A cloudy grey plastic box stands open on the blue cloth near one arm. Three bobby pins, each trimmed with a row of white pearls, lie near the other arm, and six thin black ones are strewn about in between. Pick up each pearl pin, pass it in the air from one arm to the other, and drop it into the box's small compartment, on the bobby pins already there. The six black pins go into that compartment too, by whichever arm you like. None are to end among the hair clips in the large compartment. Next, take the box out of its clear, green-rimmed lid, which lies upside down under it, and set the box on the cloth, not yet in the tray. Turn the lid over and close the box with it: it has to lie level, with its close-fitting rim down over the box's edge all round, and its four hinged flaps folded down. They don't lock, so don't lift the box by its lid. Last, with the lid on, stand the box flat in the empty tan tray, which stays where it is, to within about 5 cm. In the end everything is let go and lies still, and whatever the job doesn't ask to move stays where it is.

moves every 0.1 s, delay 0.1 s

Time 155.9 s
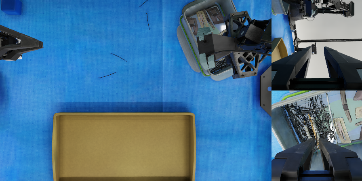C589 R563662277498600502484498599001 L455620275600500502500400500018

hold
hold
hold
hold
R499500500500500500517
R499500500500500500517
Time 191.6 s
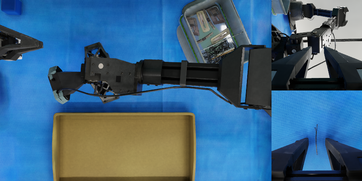C589 R480676262499600500469499595021 L455620275600500502500400500018

R501502500500500500478
R501502500500500500478
R501502501500500500490
R502502501
R502502501
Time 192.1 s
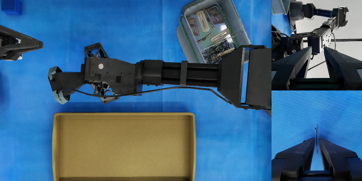C589 R480676262498600500469499595001 L455620275600500502500400500018

R502502501
R502502501
R502502501
R502503500
R502502501
R502503501
R502503501
R502502501
R502502501
R502502500
R502503501
R501502501
R502503501
R502502501
R507489502501499500499
R512476502
R535466504500497498499
R554460505500494498499
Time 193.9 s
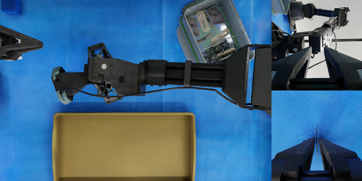C589 R484674262501600500468500595001 L455620275600500502500400500018

R566462507500494498499
R571468510499495498499
R574472512499496499499
R575474511500497500499
R575476509500497502499
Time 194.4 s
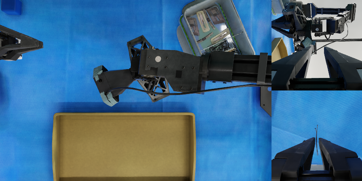C589 R513661264505600500459502591001 L455620275600500502500400500018

R575477509500498504499
R575481513501500505499
R575485516501503506499
R573495522502508505499
R572503526502512504499
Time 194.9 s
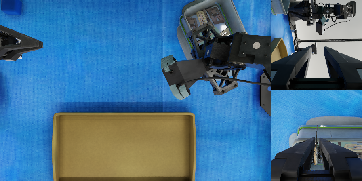C589 R546651269497600501459497591001 L455620275600500502500400500018

R554521521500509499499
R536534515498506495499
R519536506497503495499
R510531502498501496499
R505520501499500497499
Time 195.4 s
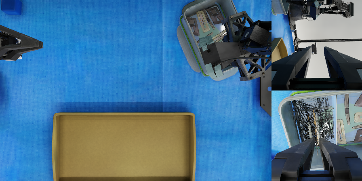C589 R563659276496600502469497595001 L455620275600500502500400500018

R504511500
R504507500
R504506500
R504506500
R504505500
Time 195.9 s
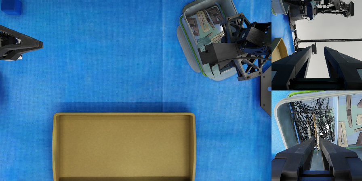C589 R563662276497600502468497595001 L455620275600500502500400500018

R503504500
R502503500
hold
hold
hold
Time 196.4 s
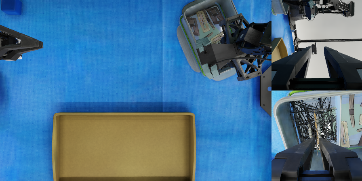C589 R564663276499600502468498595001 L455620275600500502500400500018

hold
R500500500499500500517
R500500500500500500517
R500500500500501500512
hold
hold
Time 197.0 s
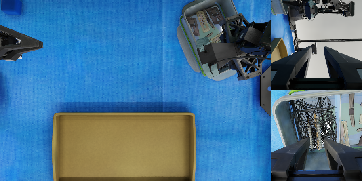C589 R564663276499600501468498595016 L455620275600500502500400500018

hold
hold
R500490500500499501500
R500481500
R494476511501495503507
R487474522502491504507
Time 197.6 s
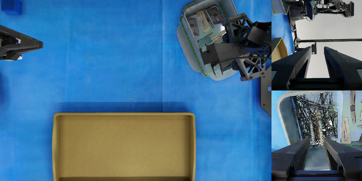C589 R565660276499600501467499594018 L455620275600500502500400500018

R486484527501493502500
R487493525499495499500
R491499515
R494498508
R495497504
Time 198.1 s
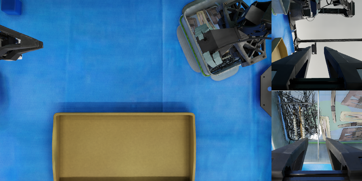C589 R561657284500600501459499591023 L455620275600500502500400500018

R496497503
R496497503
R496497503
R497497503
R498498502
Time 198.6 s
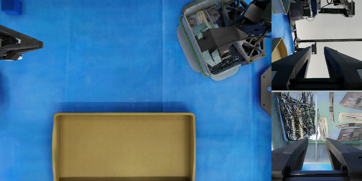C589 R561656284499600501459499591023 L455620275600500502500400500018

hold
hold
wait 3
R500507498501501501500
R500514496501502500500
R501520495
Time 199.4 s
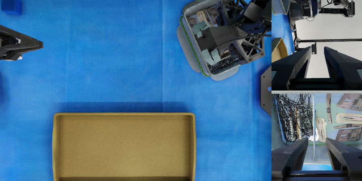C589 R560656285498600502459498591023 L455620275600500502500400500018

R503523495
R502521495
R503518495
R503513495
R504510495
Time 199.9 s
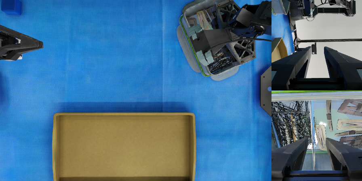C589 R559664285498600502461497592023 L455620275600500502500400500018

R504507495
R504505495
R504504495499499499476
R504503495499499499476
R503503495499499499489
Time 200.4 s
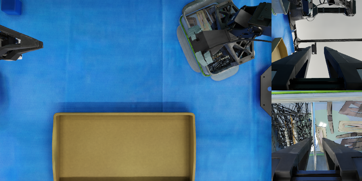C589 R559665285498600502461497592006 L455620275600500502500400500018

R503502496
R503502496
R503502496
R502502497
R502502497
R502502497
R502502497
R502502497
R502502497
R502501497
R502502497
R503502497
R503496497
R503489496
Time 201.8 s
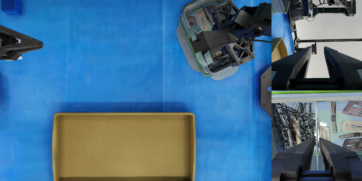C589 R560665285498600502461498592002 L455620275600500502500400500018

R497474497501507502499
R488462498503514505498
R465465498502526504498
R446473497501535502498
R435484495500540500498
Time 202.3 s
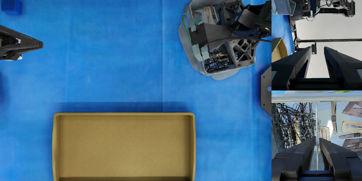C589 R555656282498600501484498599002 L455620275600500502500400500018

R432490494499541499498
R434493495500541500498
R434493495501542501498
R435493495502542501498
R436493495502542502498
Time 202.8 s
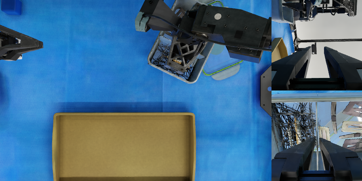C589 R529655279503600500550499586002 L455620275600500502500400500018

R437493496502541503498
R437491496502541504498
R437490496502542505498
R438490494502542506498
R446499495502537505498
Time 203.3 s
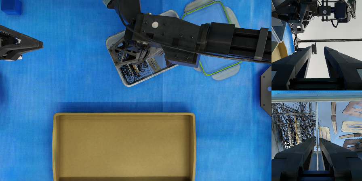C589 R504656275503600499594498534002 L455620275600500502500400500018

R454507496502532503498
R470514499501519502498
R482515502501508503498
R489508504502502504498
R491501503502501504498
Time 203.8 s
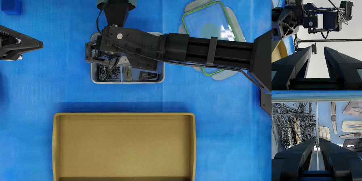C589 R492666273503600498600497500002 L455620275600500502500400500018

R494499503501500503498
R495500502
R496500503
R496500502
R496500502
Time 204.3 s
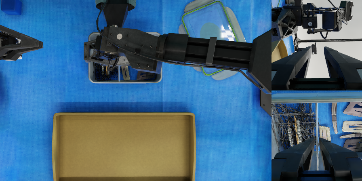C589 R491666273501600499600499499002 L455620275600500502500400500018

R497500503
R497499502
R497500502
R497499502
R497499502
R497500502
R497499502
R497499502501500502518
R496499502501500502518
R497497502501500501514
R498493502
R497492502
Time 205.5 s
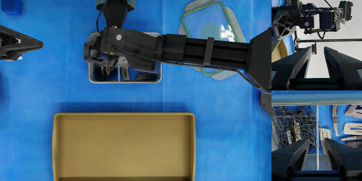C589 R491668273501600499600499499019 L455620275600500502500400500018

R497493502
R497493502
R497480501
R498467501
R511454503502495506500
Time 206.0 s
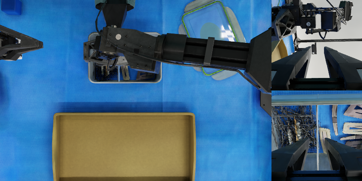C589 R491666274501600499600499500019 L455620275600500502500400500018

R524446505503489510500
R546462509502487507500
R561482512502487503500
R570500515501489500500
R571506515501490500500
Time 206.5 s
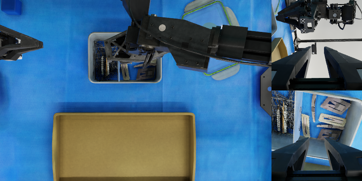C589 R506650275492600502598507518019 L455620275600500502500400500018

R569516513501491498500
R567525511500491497500
R563536509499491495500
R561543510498492493500
R549539507497494494500
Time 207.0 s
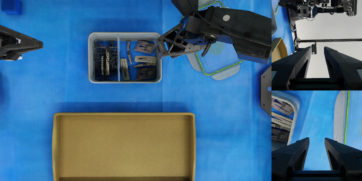C589 R533657281494600503594504534019 L455620275600500502500400500018

R539531505498497495500
R523519502498499497500
R513511500
R508507499
R507506499
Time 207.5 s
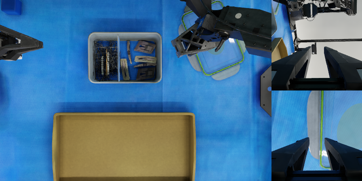C589 R543666283498600502592502539019 L455620275600500502500400500018

R507506499
R507506499
R505505500
R503504500
R502503500
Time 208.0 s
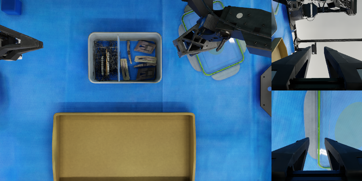C589 R544666283498600501592501538019 L455620275600500502500400500018

R501502499
R501502499
hold
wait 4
R500507500
R500513499
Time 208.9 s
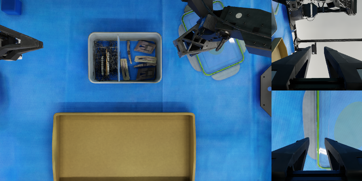C589 R545667283499600500592501538019 L455620275600500502500400500018

R499515500
R500515500
R499512500
R500510500
R499507500
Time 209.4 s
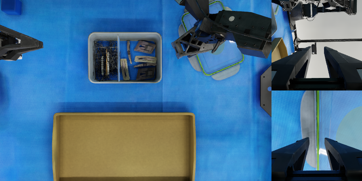C589 R545673283499600500592500538019 L455620275600500502500400500018

R499505500
R499502500
hold
hold
hold
R500500499500501500480
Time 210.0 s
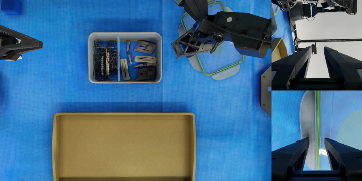C589 R545675283499600500592501538019 L455620275600500502500400500018

R500500500500500499480
R500500500500500499492
hold
hold
hold
hold
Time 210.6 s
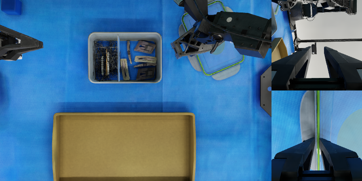C589 R545675283500600500593500538002 L455620275600500502500400500018

hold
hold
hold
hold
R499488500 L502503499500500500517
R500476499 L503505499499501500517
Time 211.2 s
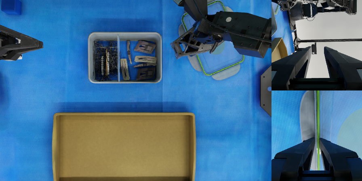C589 R545675283501600500593500538002 L455620275600500502500400500021

R494456498501495502499 L505509498499501500509
R487441497502490505499 L507511496
R472438488502475505499 L508513495
R459439481502463504499 L507515495499502500500
R445449473501456502499 L507515496
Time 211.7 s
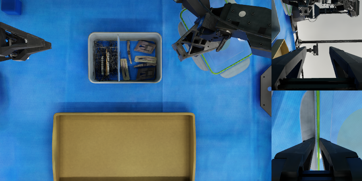C589 R540657280500600500584500554002 L458624275600500502500400500034

R438456469500454501499 L507515495
R435463467500454499499 L506512494
R434466466500455499499 L504509495500501500500
R434466466500458501499 L502504496
R434465466500460502499 L500502496
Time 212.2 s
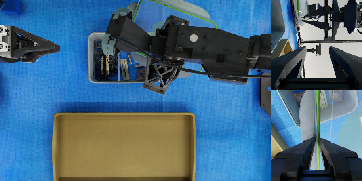C589 R514640267502600500529499596002 L460629275600501502501400501034

R447470472500475502498 L500500496
R459475478500489502499 L500500496
R477482489500497502499 L500500496
R489487496500499503499 L499501495
R496490500500500503499 L499501496
